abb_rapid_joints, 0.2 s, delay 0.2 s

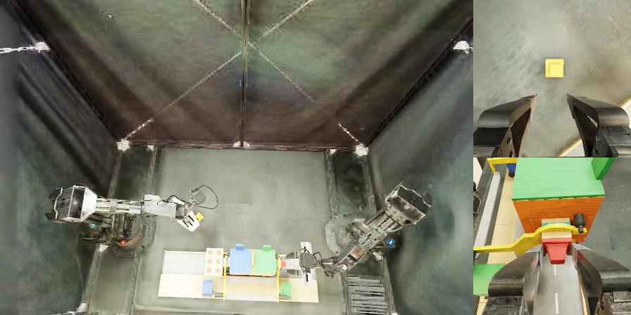R joints 47 -18 66 -101 41 133, -122 -167 114, 1 87 -49, 100 -1 0, 30. L joints 6 -16 48 9 48 -45, 50 214 77, 14 -14 -98, -69 -72 1, 39. Camera -224 7 1240, 44 1 -90, 3 -100 0
T_ROB_R: MoveAbsJ [47.2,-17.6,66.0,-100.7,41.4,132.6], vmax, fine, tool0;
T_ROB_R: g_MoveTo 30.4;
T_ROB_L: MoveAbsJ [6.1,-16.0,48.2,8.6,48.4,-45.2], vmax, fine, tool0;
T_ROB_L: g_MoveTo 39.5;

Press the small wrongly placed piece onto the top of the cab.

T_ROB_R: MoveAbsJ [47.1,-17.4,66.5,-101.3,41.5,133.8], vmax, fine, tool0;
T_ROB_R: g_MoveTo 0.0;
T_ROB_L: MoveAbsJ [7.2,-13.9,47.1,8.7,46.8,-44.1], vmax, fine, tool0;
T_ROB_L: g_MoveTo 31.2;
